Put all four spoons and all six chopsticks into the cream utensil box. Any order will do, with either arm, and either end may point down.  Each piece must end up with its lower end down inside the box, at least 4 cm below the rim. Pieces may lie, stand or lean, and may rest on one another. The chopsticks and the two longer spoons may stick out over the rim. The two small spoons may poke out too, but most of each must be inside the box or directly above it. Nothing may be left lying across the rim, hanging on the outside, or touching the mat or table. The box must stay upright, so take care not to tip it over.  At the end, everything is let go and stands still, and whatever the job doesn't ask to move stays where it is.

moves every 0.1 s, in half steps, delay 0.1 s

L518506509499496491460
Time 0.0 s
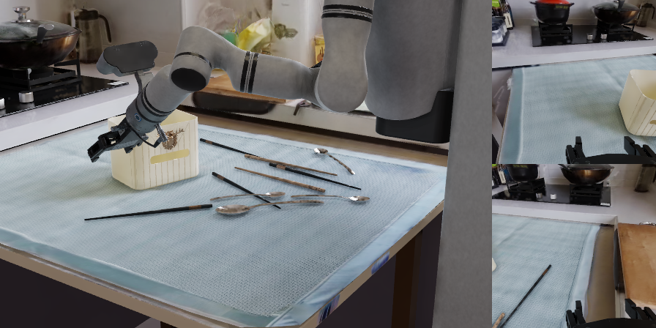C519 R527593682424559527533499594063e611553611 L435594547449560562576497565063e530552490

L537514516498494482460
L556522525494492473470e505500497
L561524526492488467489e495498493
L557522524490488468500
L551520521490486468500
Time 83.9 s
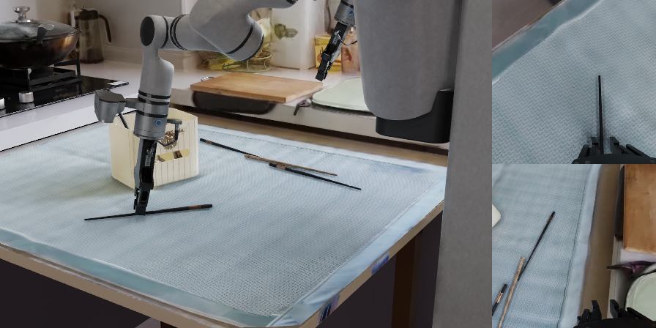C519 R543585669465593514538500593019e616477662 L446625551483598495474500597020e492535513

L500506500
L500506500
L500506500
L501506502
L501506502
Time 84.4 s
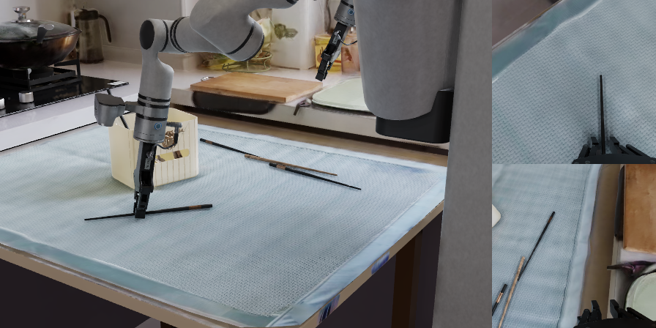C519 R543585669465593514538500593019e616477662 L446626551483598495474500597020e492535513

L500500500
L500500500
hold
hold
L500504500500500500490
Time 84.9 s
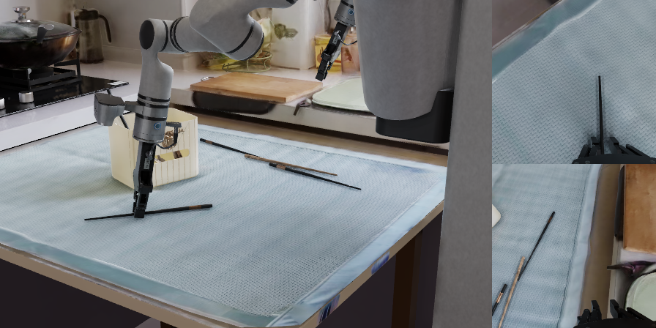C519 R543585669465593514538500593019e616477662 L446626551483598495475500597020e492535514

L502506499500500500490
L502506499500500500484
L502506499500500500490
L502504499
hold
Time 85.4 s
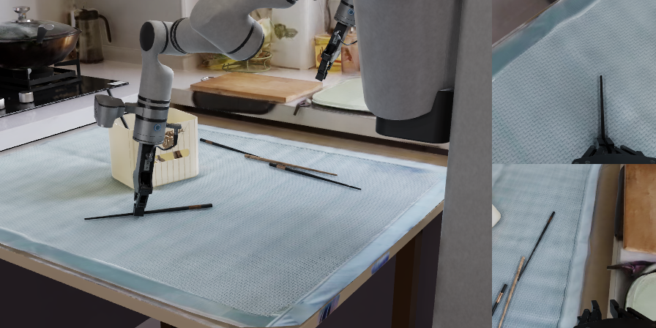C519 R543585669465593514538500593019e616477662 L446627552483598495475500597004e492535513

L502488499
L502472499
L499448498
L499434496
L498456497
L498486497
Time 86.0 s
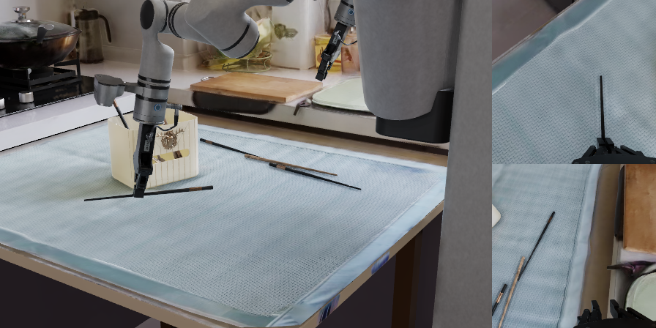C519 R543585669465593514538500593019e616477662 L446617552482598495475500597004e490534512

hold
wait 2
L498474504
L498450508
L491424533504506502497
L490410548509512503497
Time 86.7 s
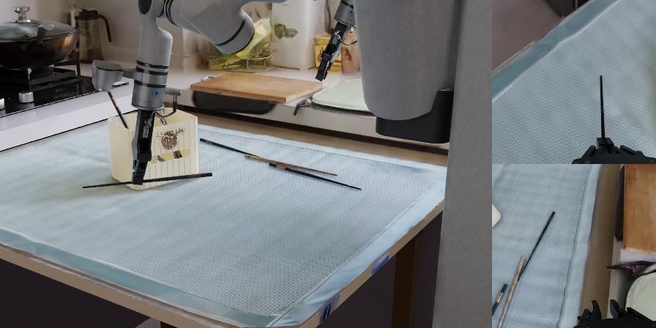C519 R543585669465593514538500593019e616477662 L446610553483598496475500597004e488532512

L485412563516522506497
L485424563518526509497
L488436564520528511497
L490442563521530512497
L490450560521528512497
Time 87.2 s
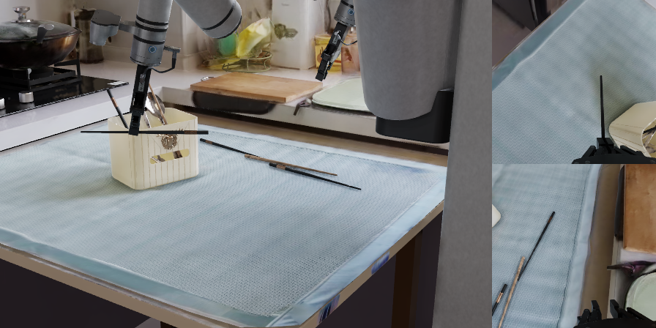C519 R543585669465593514538500593019e616477662 L443589571476596517500483598004e484526511

L490456556519526514497
L490460556519526514497
L489460558520528515497
L491462557519526516497
L492466556520526518497
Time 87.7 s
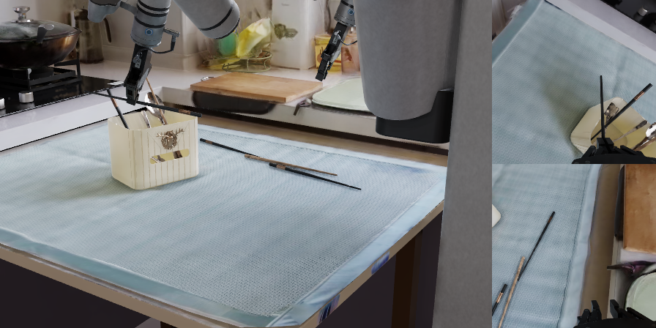C519 R543585669465593514538500593019e616477662 L440578586471587539528468591004e484527508

L494468558518526519497e511518495
L494472558518524519497e513518498
L497472563519524521497
L497474563519522521497
L501480565518522522497
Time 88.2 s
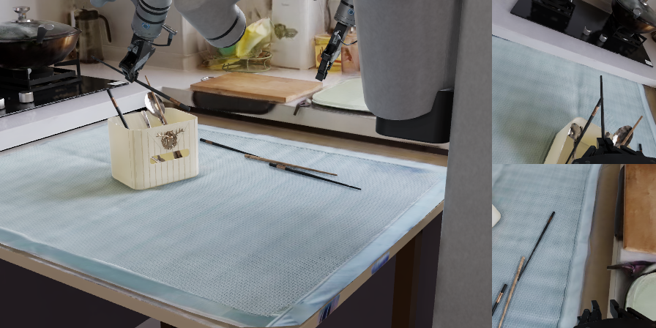C519 R543585669465593514538500593019e616477662 L438570601467573560554463576004e487530507

L501482565518522522497
L504490565518520522497
L506492569517520525497
L513510569517520525497
L518522568517518525497
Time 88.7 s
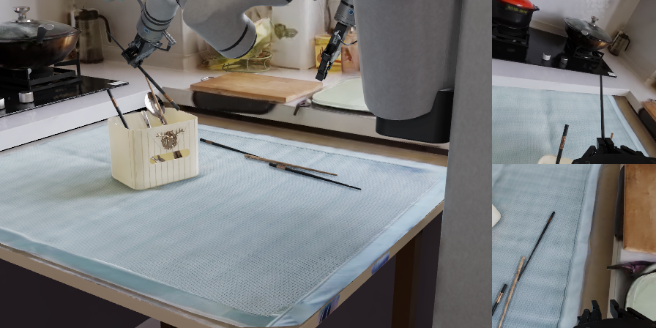C519 R543585669465593514538500593019e616477662 L439567617465557575573467559005e490534508

L529546546516516523497
L537556526516514523497
L526550506512508514497
L524546496511506512497
L522544490510506515497
